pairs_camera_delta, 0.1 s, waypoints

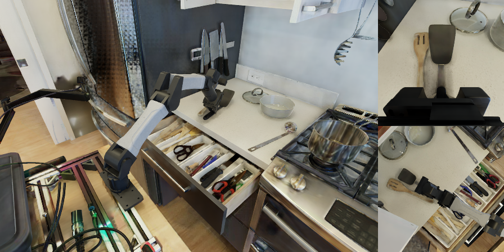R 131 -80 1147, 38 35 86, 81 33 -49, 24. Camera 601, -1 -82 -57

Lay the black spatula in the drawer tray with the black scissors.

position x=-6 y=-17 z=-19 rotation rx=-0.1 ry=+0.5 rz=+0.2 grip=-24
